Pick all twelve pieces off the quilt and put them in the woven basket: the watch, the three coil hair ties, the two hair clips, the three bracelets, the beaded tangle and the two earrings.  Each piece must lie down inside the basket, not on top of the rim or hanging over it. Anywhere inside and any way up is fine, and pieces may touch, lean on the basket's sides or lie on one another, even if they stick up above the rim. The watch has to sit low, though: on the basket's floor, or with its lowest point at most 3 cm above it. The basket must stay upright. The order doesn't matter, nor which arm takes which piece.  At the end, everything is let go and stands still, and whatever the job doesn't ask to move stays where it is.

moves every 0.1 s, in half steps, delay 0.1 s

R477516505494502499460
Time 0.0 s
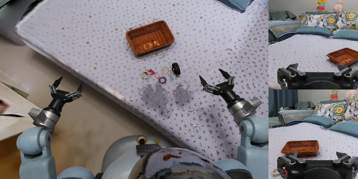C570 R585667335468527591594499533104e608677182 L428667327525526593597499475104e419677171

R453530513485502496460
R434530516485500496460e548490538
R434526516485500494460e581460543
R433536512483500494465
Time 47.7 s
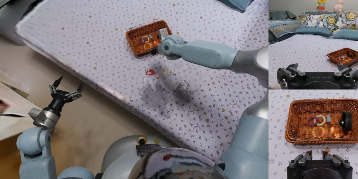C570 R527711386484588545594499535026e603603302 L428667327525526593597499475104e419677171

R530522441496500499500
R531524445e531496479
R529524447
R533528445
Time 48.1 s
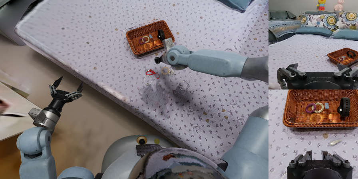C570 R535717374484589544594499535026e611603298 L428667327525526593597499475104e419677171

R517516465
R514514468496498501500
R518514469
R524518468
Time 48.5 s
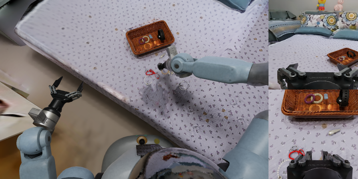C570 R539720367484589543593499536026e616604295 L428667327525526593597499475104e419677171

R511510480
R508508483
R508506483
R511508480
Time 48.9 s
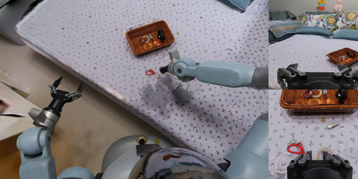C570 R541722364484589542593500536026e618604293 L428667327525526593597499475104e419677171

R510508484
R508506489498502498500
R508506489
R506506487e513510490
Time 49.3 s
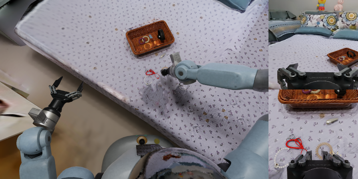C570 R543724361485590542593499536026e620605292 L428667327525526593597499475104e419677171

R506506487e515512490
R503502492
hold
hold
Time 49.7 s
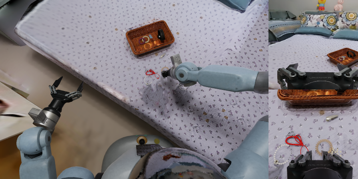C570 R544725359485590541593499536026e621606291 L428667327525526593597499475104e419677171

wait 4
R501504506
R499508510
R499506508
R497506507
R495510511
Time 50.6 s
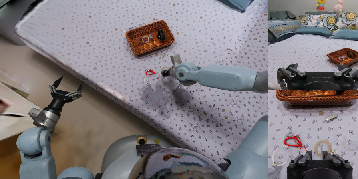C570 R544725361485590542594499535026e620607291 L428667327525526593597499475104e419677171

R497508507
R497508507
R497510508
R497508508
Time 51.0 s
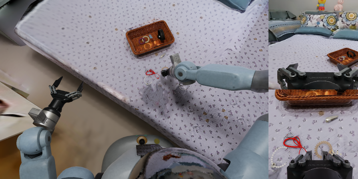C570 R543727362485590541594499535026e619607292 L428667327525526593597499475104e419677171

R499508506
R497512507
R496512503
R498512502
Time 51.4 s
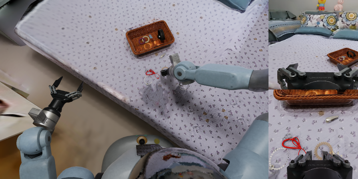C570 R543729363485590541594499535026e618608293 L428667327525526593597499475104e419677171

R498512500
R500512500
R500512500
R500512500
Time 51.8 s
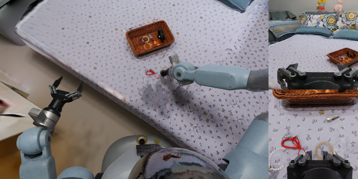C570 R543731363485590542594499535026e618609294 L428667327525526593597499475104e419677171

R498512500
R498512500
R500500500
R500500500
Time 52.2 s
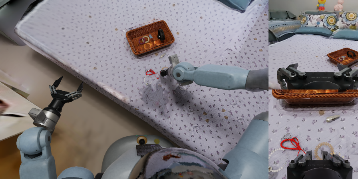C570 R543731364485589542594499535026e617610294 L428667327525526593597499475104e419677171

hold
hold
R498502500502500500474
R498502500502500500474
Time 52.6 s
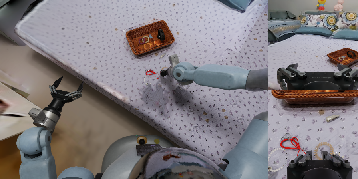C570 R543731364485589542594499535021e617610294 L428667327525526593597499475104e419677171

R500502498500500500485
R500502498500500500492
R500502498500500500492
R500502498500500500493
R500488498
R500472498
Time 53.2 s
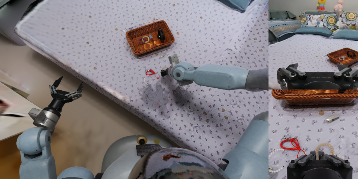C570 R543731364485589542594499535009e618609294 L428667327525526593597499475104e419677171

R500446500
R498428502
R497450505
R497482505e509502493
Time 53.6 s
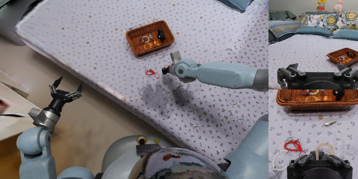C570 R543721364485589542594499535009e620605292 L428667327525526593597499475104e419677171

Re506510497
hold
hold
hold
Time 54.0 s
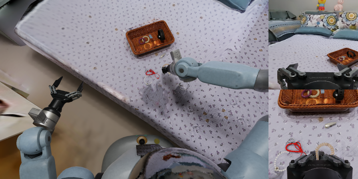C570 R543720364485589543594499535008e619605292 L428667327525526593597499475104e419677171

R487488520
R472476542
R462466558
R464464560
R464468560
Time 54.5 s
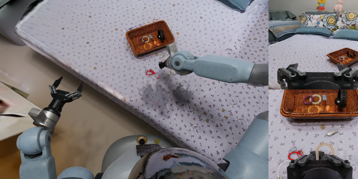C570 R536716372485590542594499535008e614604296 L428667327525526593597499475104e419677171

R464470560
R464472560
R462474562
R460478562
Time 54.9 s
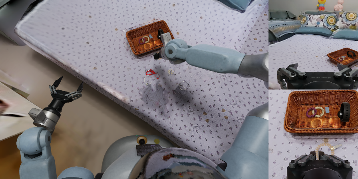C570 R529710383485589542593499536008e605603302 L428667327525526593597499475104e419677171

R462484562e438486529
R462490562e433488528
R467490565
R467500565500502500493
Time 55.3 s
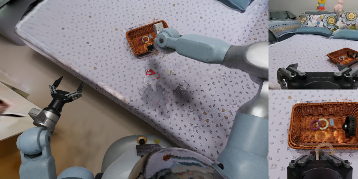C570 R521708394485589542593499536008e594602307 L428667327525526593597499475104e419677171

R466512559
R467524555
R471534553e430530518
R479546539e439532515
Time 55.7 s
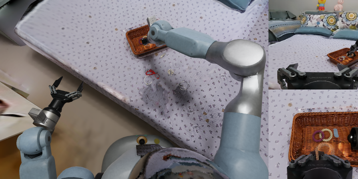C570 R514712405485590542593500536008e582607311 L428667327525526593597499475104e419677171

R490544530
R495538521
R496520513
R497516508
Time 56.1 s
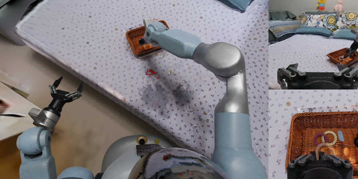C570 R511720409485590542594499535008e573613313 L428667327525526593597499475104e419677171

R497520508
R495522505
R497518505
R497514507
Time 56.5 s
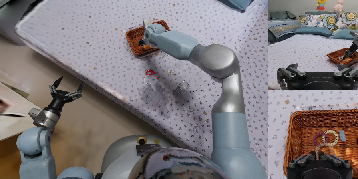C570 R510724411485590542594499535008e571616313 L428667327525526593597499475104e419677171

R497514505
R494514503
R497512505
R496508503500498500515
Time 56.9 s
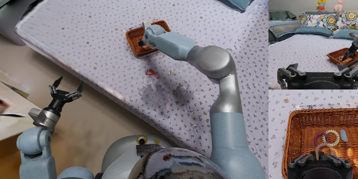C570 R510727411485590542594499535008e569618313 L428667327525526593597499475104e419677171

R498502502500498500515
R500502500500500500512
hold
hold
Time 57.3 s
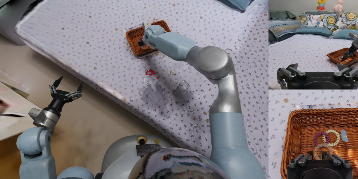C570 R510727412485590542594499535022e570618313 L428667327525526593597499475104e419677171

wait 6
R507474495500510502500
R519448489503520504500
R522432487505524505500
R524436482503522506500
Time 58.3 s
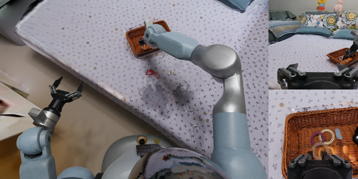C570 R513721411488589544597500525022e574615313 L428667327525526593597499475104e419677171

R525446474503522506508
R535446475505524505508
R540458468503522506506
R544466467503522506500e570500480
